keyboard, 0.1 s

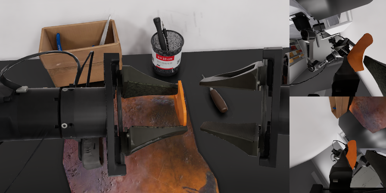R 81 284 204, -90 31 31, 8 82 -57, 55. L 28 266 187, 98 14 13, -8 -30 95, 46. Camera 575, -1 79 61, 100 2 0

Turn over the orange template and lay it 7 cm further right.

R> a1 w1 L> x4
